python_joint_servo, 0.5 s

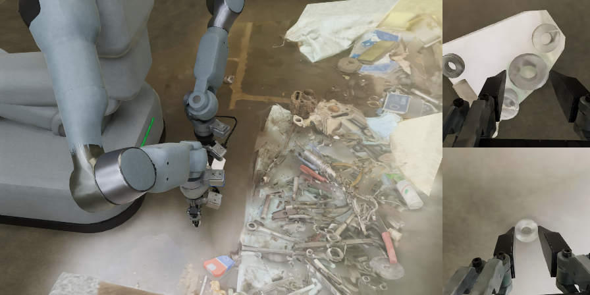R joints -26 43 -70 97 114 -15 50, 222 -191 12, 0 0 -100, 4 -100 0, 25. L joints 11 -69 90 -91 -121 17 -53, 220 37 16, 0 0 -100, -45 -89 0, 46. Camera 386 -845 1000, -9 71 -70, 99 11 -1
right.servo_j([-0.448, 0.749, -1.228, 1.697, 1.996, -0.255, 0.881])
right.gripper.move(0.025)
left.servo_j([0.191, -1.196, 1.566, -1.593, -2.112, 0.288, -0.927])
left.gripper.move(0.046)

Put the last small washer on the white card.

right.servo_j([-0.423, 0.705, -1.221, 1.788, 2.023, -0.258, 0.934])
right.gripper.move(0.014)
left.servo_j([0.154, -1.169, 1.554, -1.674, -2.144, 0.289, -0.976])
left.gripper.move(0.045)
